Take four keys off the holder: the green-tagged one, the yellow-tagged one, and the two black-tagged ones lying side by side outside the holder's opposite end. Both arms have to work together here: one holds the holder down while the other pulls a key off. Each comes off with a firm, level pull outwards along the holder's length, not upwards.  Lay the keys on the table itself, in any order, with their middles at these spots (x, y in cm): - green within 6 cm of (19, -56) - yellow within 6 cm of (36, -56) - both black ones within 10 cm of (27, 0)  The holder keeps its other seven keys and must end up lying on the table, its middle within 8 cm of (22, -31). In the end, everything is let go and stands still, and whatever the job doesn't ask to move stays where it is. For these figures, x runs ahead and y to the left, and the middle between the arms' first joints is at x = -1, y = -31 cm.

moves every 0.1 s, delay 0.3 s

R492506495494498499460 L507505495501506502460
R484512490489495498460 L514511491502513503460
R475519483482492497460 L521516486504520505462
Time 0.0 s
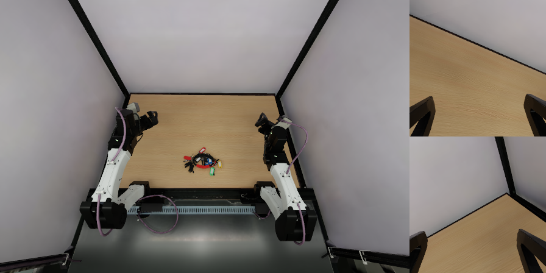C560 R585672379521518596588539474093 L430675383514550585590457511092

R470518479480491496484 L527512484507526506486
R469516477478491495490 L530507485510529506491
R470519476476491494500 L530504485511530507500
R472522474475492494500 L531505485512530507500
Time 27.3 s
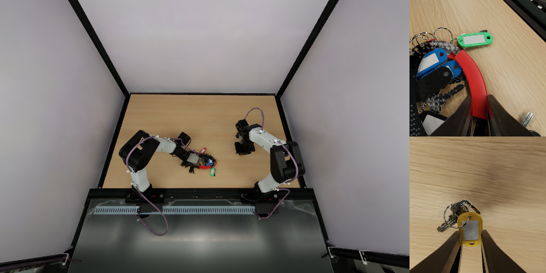C560 R558729360502600497599499513021 L494741339570565470460502409016

R511501546 L498500500
R511504544 L498500500
R508505533 L498500500
R505512522 L498500500
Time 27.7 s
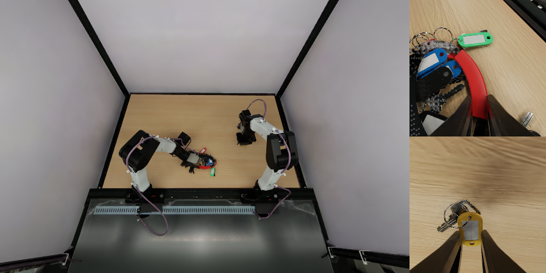C560 R561728375501600498599499514021 L494741339570565470460502409016

R502518512 L498500500
R500519508 L498500500
R500518508 L498500500
R499515508 L498500500
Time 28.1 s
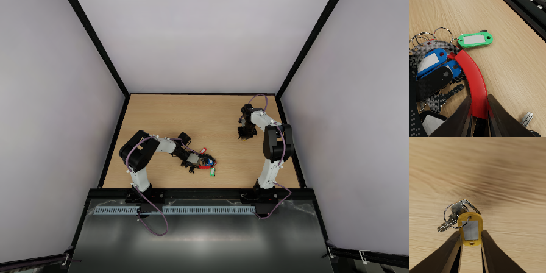C560 R563731382501600497599499515021 L494741339570565470460502408016

R499513506 L498500500
R499514504
R500515502 L498500500
R500514502
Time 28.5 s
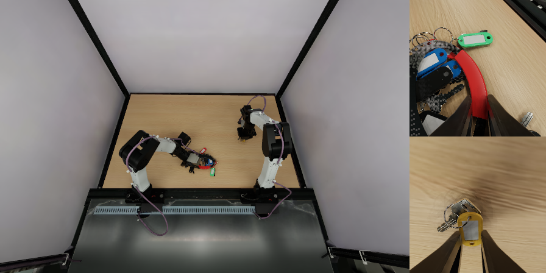C560 R563733383501600497599499516021 L494741339570565470460502408016

R500512502 L498500500
R500510501500500501526 L498500500
R500509501500500501526 L498500500
R500509501500500500524
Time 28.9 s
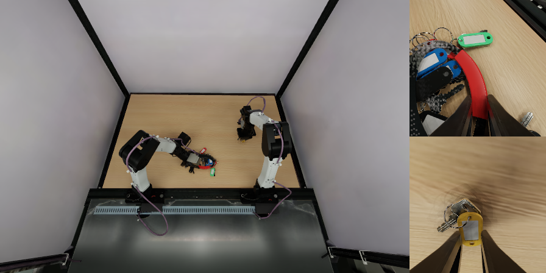C560 R563735383501600497599499516021 L494741339570565470460502408016

R499508501 L498500500
R499508501
R499508501 L498500500
R500508501
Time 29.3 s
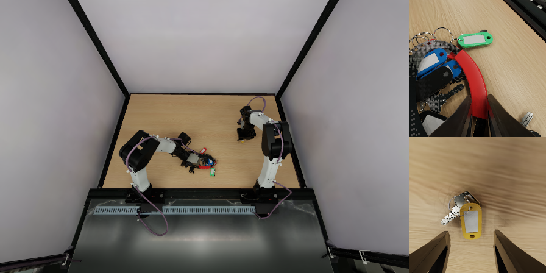C560 R564735384501600497599499516045 L494741339570565470460502408016

R499497506
R498485512
R495466509500500501494
R493451504500501501494
R485463484500503501500 L498500500
R477473469501506501500
R469484462502507501500
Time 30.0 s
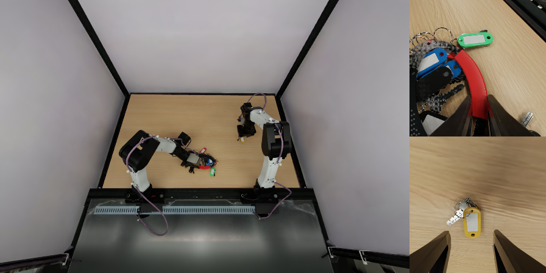C560 R563729388501600499599499516040 L494741339570565470460502408016

R465494459502509501500
R467500463502510501500
R468502465503512501500
R468501469506512501500
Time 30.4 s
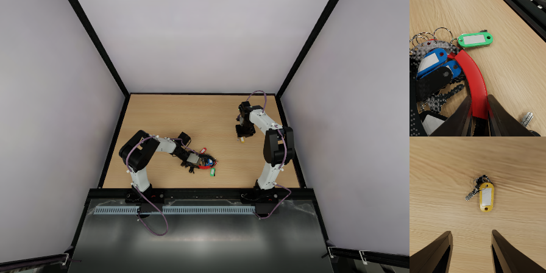C560 R556721377501600500599499514040 L494741339570565470460502408016

R467500471507513502500
R467500472508513502500
R468500473507513502500
R468501473507513501500
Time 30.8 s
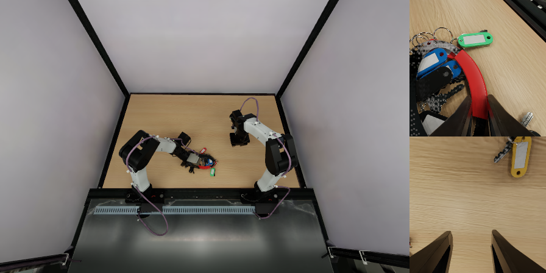C560 R547722364501600500600499508040 L494741339570565470460502408016

R468502473507514501500
R469502472507514501500
R469502471507515502500
R470502471507515502500
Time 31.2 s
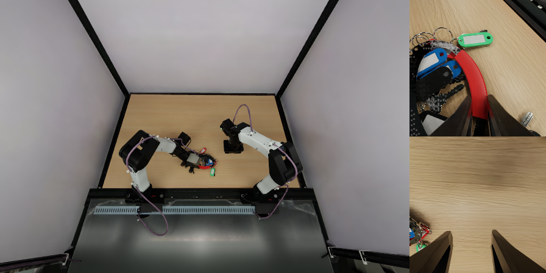C560 R537722353501600504600499502040 L494741339570565470460502408016

R469502471507515502500
R469503471507515502500
R471503472507515502500
R480503482506513502500
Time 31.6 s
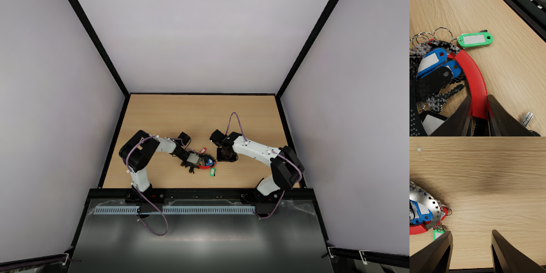C560 R528722342501600508600499495040 L494741339570565470460501408016

R484508488505512501500
R486512492504511501500
R484515492504509500500
R486516492503507500500
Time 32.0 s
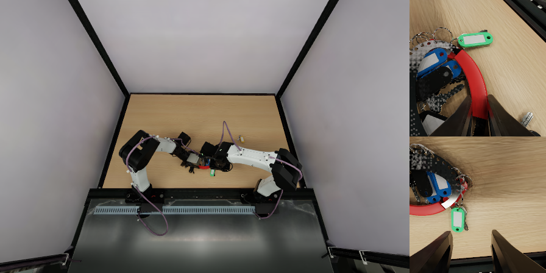C560 R520722333500599512599501488040 L494741339570565470460501408016

R489516497503506500500
R492515500503505500500
R493515501503504500500
R494515501502503500500
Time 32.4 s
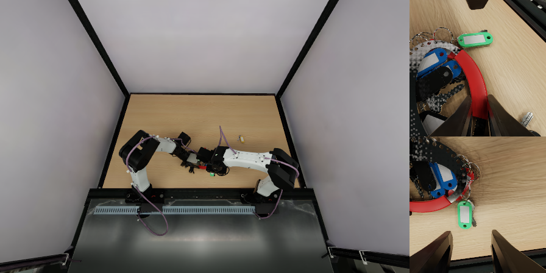C560 R516725330501599513599501483040 L494741339570565470460501408016

R494515501502502500500
R494515501
R495513501
R496511500
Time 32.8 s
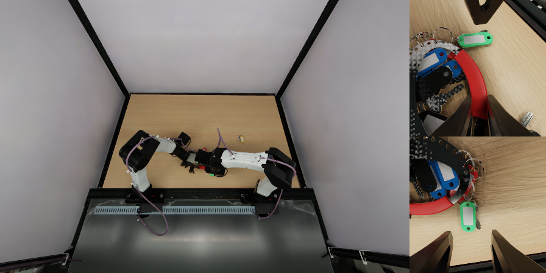C560 R515728330501599513598502481040 L494741339570565470460501408016

R497508500
R498507500
R498507500
R499507500
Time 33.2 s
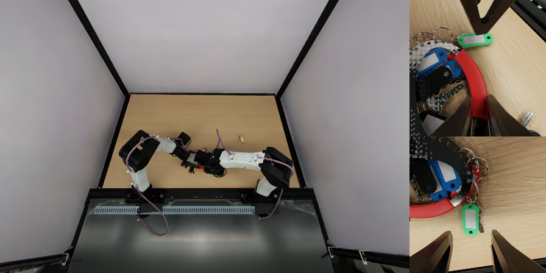C560 R514729330500599513598502481040 L494741339570565470460501408016

R499507500
R499507500
R499507500
R499507500
R500506500
R500503500
hold
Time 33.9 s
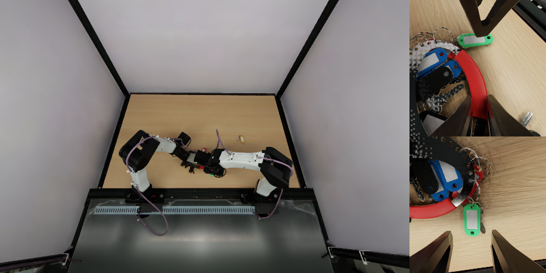C560 R514730330501599514598502481040 L494741339570565470460501408016

hold
hold
hold
R499505500
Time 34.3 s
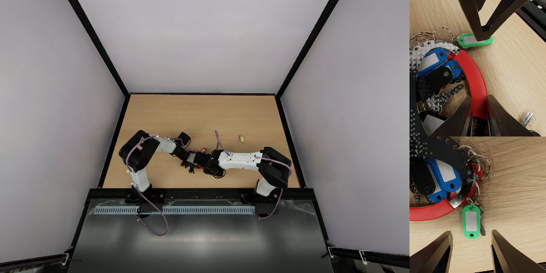C560 R514731330501599515598502480040 L494741339570565470460501408016

R499510500
R499512499500501500500
R499512500
R498509501
R497507501
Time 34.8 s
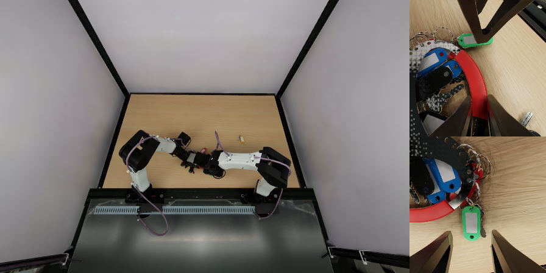C560 R514733330502599515598501480040 L494741339570565470460501408016

R498506501
R498506501
R499506501
R499507500
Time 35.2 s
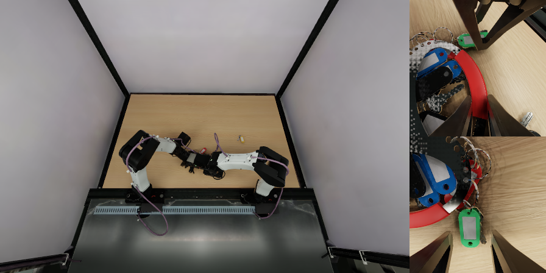C560 R514736330502599515598502479040 L494741339570565470460501408016

R500505500
R499503500
hold
hold
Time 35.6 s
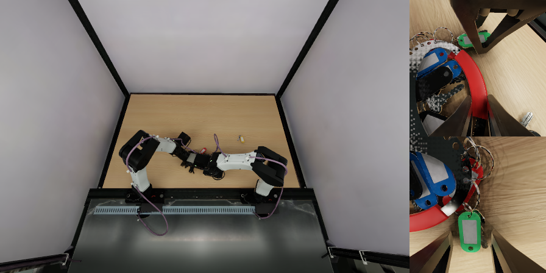C560 R514738330502599515598502479040 L494741339570565470460501408016

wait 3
R500501500500500500460
R499501500500500500460
R499501500500500500474
R499500500500500501474
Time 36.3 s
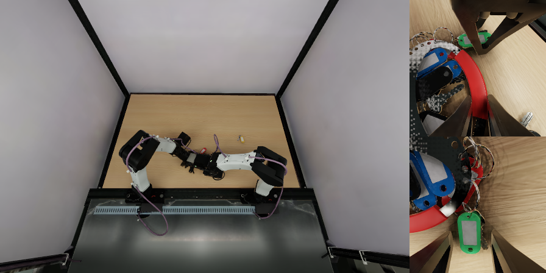C560 R514738330502599515598501479027 L494741339570565470460501408016

R499501500500500501474
R505498500
R511496500
R517494499
R523492498
R529491498
R536491498499501496490
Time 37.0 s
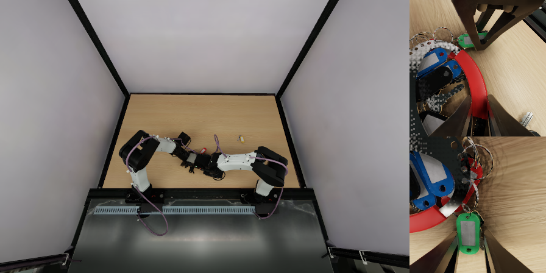C560 R514738330499599516598504480027 L494741338570565470460501408016

R543490498499502494490 L499501502
R549491499499502491490 L498502503
R557490499499503489490 L497504503502500503490
R560490499499503487490 L495506503502500504490
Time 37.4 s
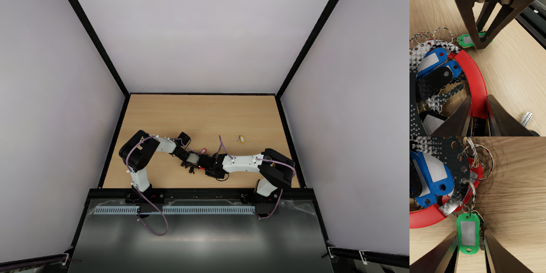C560 R515736329490598516598512482027 L495740338571563468459500409016

R543488498499500492490
R530488497499498496490
R525491497499498496490
R522493497499498497490
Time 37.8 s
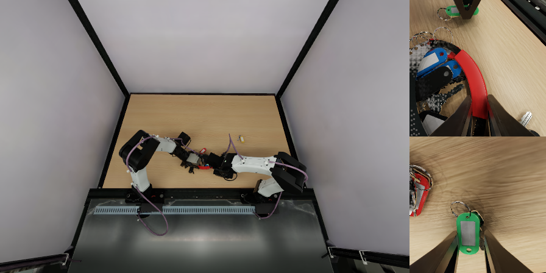C560 R528734329498599516597505478027 L494741338569565469459500409016

R519493498499498497490
R518494498499498497490
R517493498499498498490
R517494498
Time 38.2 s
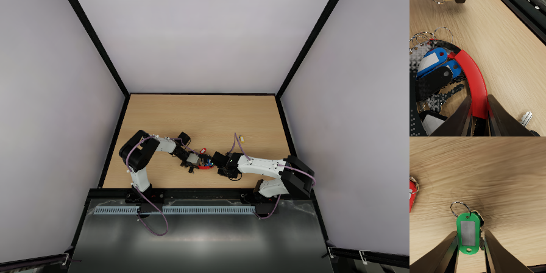C560 R533732329499599516597505478027 L494741338569565469459500409016

R514495498
R511496498
R508497498499498498490
R508497498
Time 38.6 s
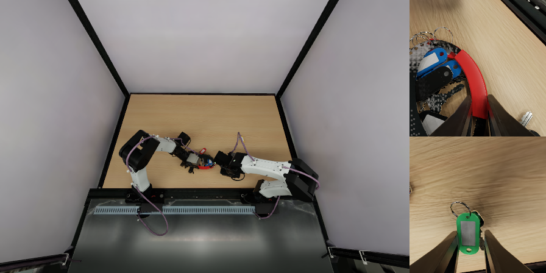C560 R536731329499599517597505478027 L494741338569565469459500409016

R507497499
R507497498
R507497499
R507497499
R507497499
R507497499
R507498499
R505498499
R504499498
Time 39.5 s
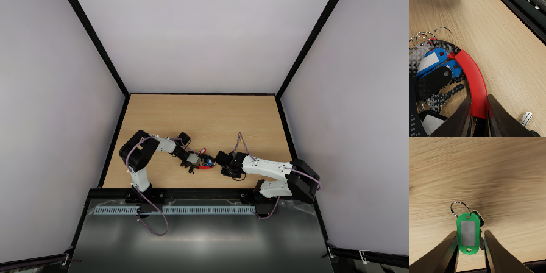C560 R536731328499599516598504479027 L494741338569565469459500409016

R502500499
R502500499
hold
hold
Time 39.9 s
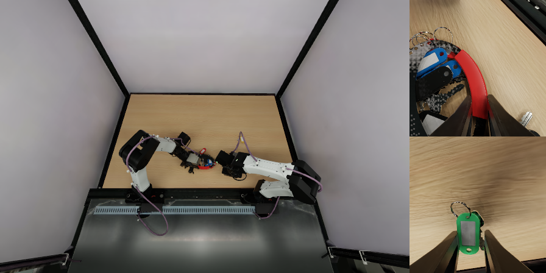C560 R537730328500599516598504479027 L493741338569565469459500409016

hold
hold
hold
hold
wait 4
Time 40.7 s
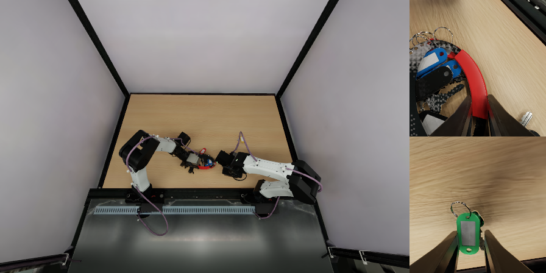C560 R538730328500599516598503480027 L493741338569565469459500409016

R511499507500496499490
R523498514500491499490
R533497521500486498490
R536496522499481498490
R534496521498476498490
R533500520498473498490
R532502520498471499490
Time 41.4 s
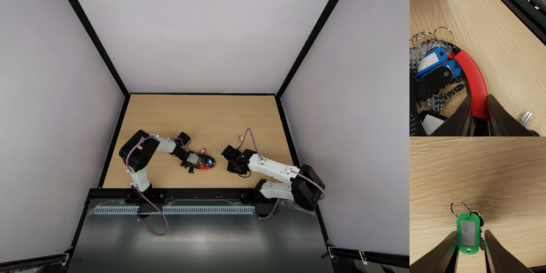C560 R548729335502599517599501483027 L493741338569565469459500409016

R523504516498473499490
R512511513500478501490
R501518511501482502490
R496519510502488503490
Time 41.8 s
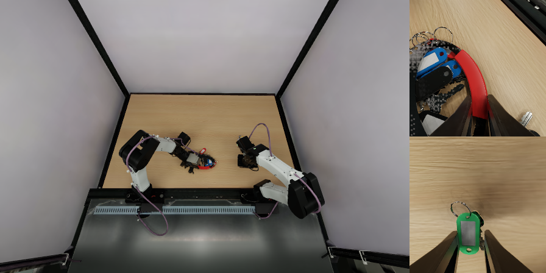C560 R562729341503599514600498498027 L493741338569565469459500409016

R494516511503493503490
R492509513504495504490
R491507512504497504490
R492506510503498504490 L501500502
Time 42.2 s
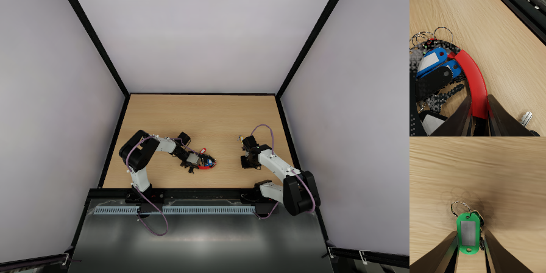C560 R564735340502599511599496512027 L493741338569565469459500409016

R493506509503499503490
R493505508503499503490
R493503508503499503490
R493501507502499503520 L501500502501501500524
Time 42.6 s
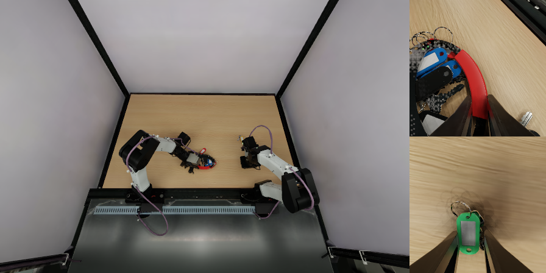C560 R563737341502599512599496514027 L493741338569565469459500409016

R493500507502499503520 L501500502501501500524
R493500507502500503519 L501499502501501500522
R493500507502500503500 L503501508506500499500
R493500507502500503500 L504501510507500499500
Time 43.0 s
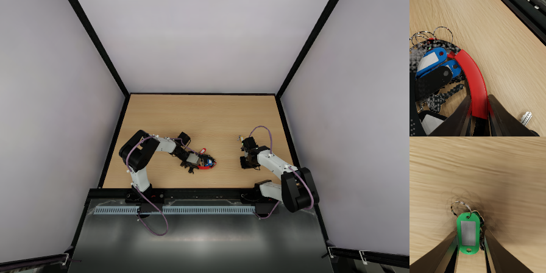C560 R563737342502599513599497514045 L493740336568565466459495409037

R493500507502500503500 L504501510507500499500
R493500507502500503500 L504501510507500499500
R493488512502500503500 L509490513507500499500
R492476516502500503500 L514478516507500499500
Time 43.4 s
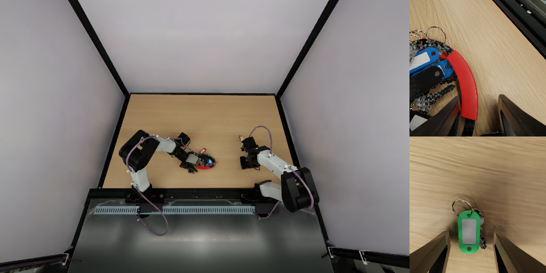C560 R563737342502599513599497514045 L492740336568564466459495409039

R489458515502499503490 L511460516507500499495
R488445509502498502490 L508442515508499497495
R483456498502491504493 L506442513508493496500
R476470488503485506500 L506448511507487496500
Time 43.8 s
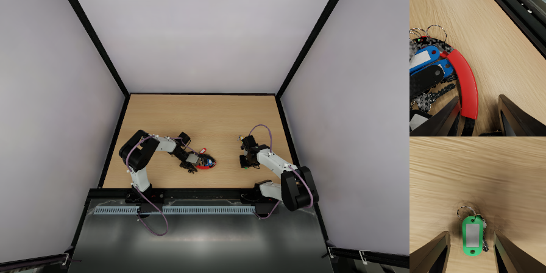C560 R561733346499599516599498514043 L491740337565568466461492408038

R470487484503480507500 L503463510506482498500
R465494486505477508500 L498474507504479500500
R462498488506476509500 L496480506503478500500
R461500490508476510500 L498478511505477499500
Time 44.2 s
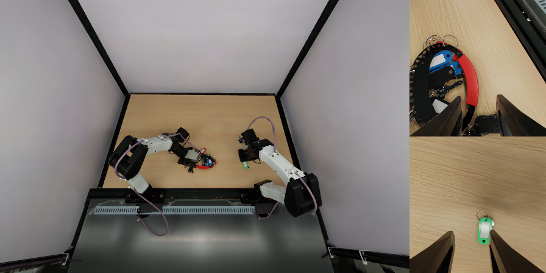C560 R555722347492597522597502524036 L489729338563574475471493405035

R459497495510476511500 L500477513507477498500
R457496497512476511500 L501477514508477498500
R456495498512476512500 L501477514508477498500
R455495498512475512500 L502477514508478498500
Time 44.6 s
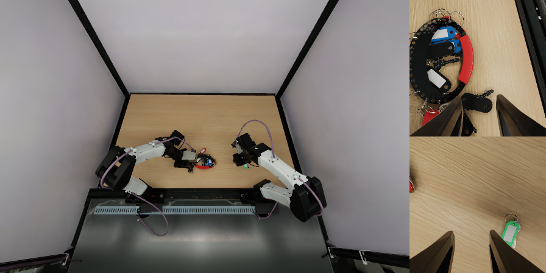C560 R545722343480595523589508546036 L481729337557581488496488401035

R456494499513475513500 L501478513508477498500
R455493499513475513500 L499480511507477499500
R454493498513475513500 L499482509506477499500
R453493498513474513500 L500483509505477499500
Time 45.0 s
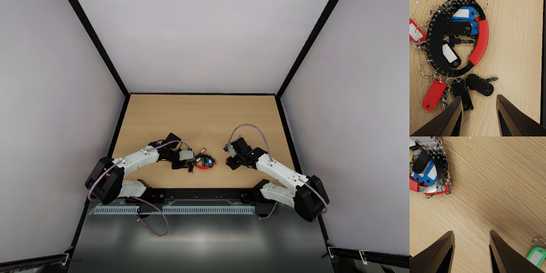C560 R533722342466591525575510565036 L475728338550587503521492403035

R453493498513474514500 L503488509505479499500
R453493497513474514500 L504493508505480498500
R452491496513474514500 L511502509506487496500
R451490495513473515500 L517508509507493493500
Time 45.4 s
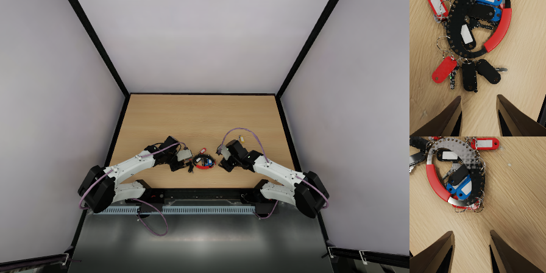C560 R522723340452585523557510581036 L470727338539591515543496410035

R452489495513473515500 L522501512508498490500
R453490495513473515500 L527491515509500487500
R464489496511479513500 L529481517510502485500
R467492497510483512500 L530479516510503485500
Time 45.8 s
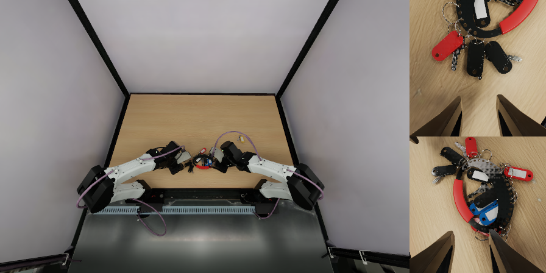C560 R510723339440578518536507593036 L465735335528595516554498416035

R470493498509486511500 L528480514509504485500
R472497497508486510500 L527480513508504486500
R477500497506489508500 L527481512508504486500
R482499498505492508500 L527481512508504486500
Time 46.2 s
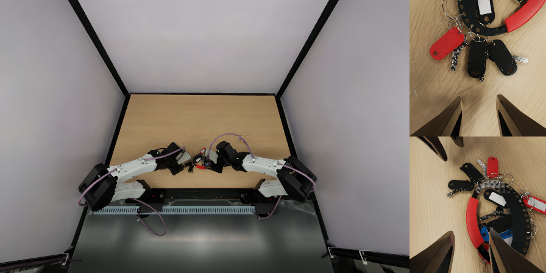C560 R502724338432572512521503598036 L466735337528594518556499417035

R485499498505495507500 L527481512508504486500
R487500497504496505500 L527481512508504486500
R488501497503496505500 L526481512508504487500
R489501499503497504500 L526481512508504487500
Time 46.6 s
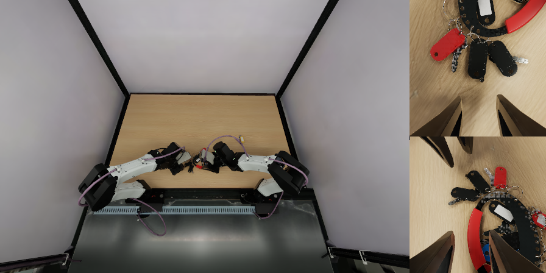C560 R498727338429570510515501599036 L466735337528594518556499417035

R491501500502498504500 L525482511508503487500
R492498499502498504500 L524482511507503488500
R493496498502498504500 L524482510507503488500
R493495498502498503500 L523483510507503488500
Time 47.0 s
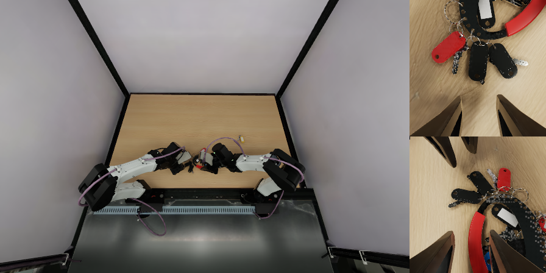C560 R496729338428569510513500599036 L467735337529594519556500417035

R494495497501498503500 L523483510507504488500
R495496497501498503500 L523483510507504488500
R495496498501498503500 L522483510507504488500
R495496498501498502500 L522483510507504488500
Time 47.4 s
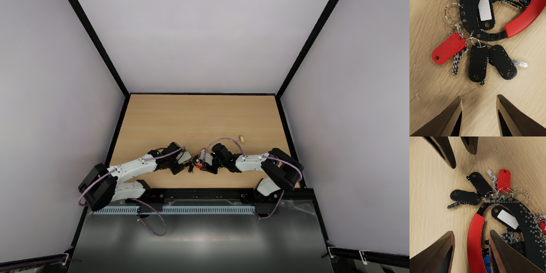C560 R496729338428568510513499599036 L467734337530594519556499417035

R495496498501498502500 L522483510507504488500
R495496498501498502500 L522483510507504488500
R495496498501498502500 L522483510507504489500
R495496498501498502500 L521484509507503489500
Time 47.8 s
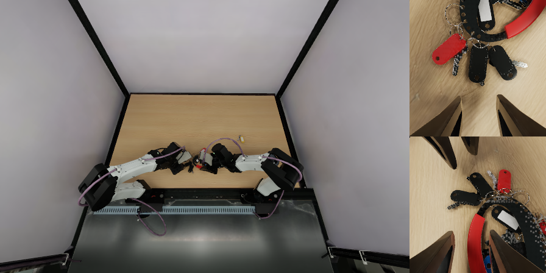C560 R496729338428568510513499599036 L467734337530593520556500417035

R495496498501498502500 L517487508506503491500
R495496498501498502500 L515489507505503493500
R496496499 L513490506504502494500
R497496500 L512491506504502494500
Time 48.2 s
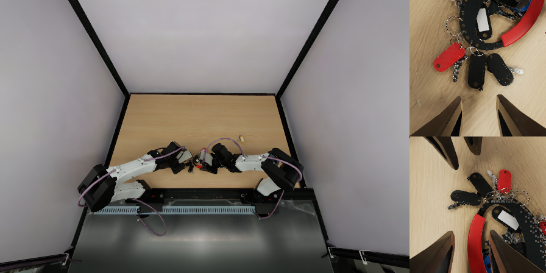C560 R495729338427568510513499599036 L469733339534591522555499417035

R498497500 L512491506504502494500
R498497500 L512491506504502494500
R498497500 L512491506504502494500
R498498500 L512491506504502494500
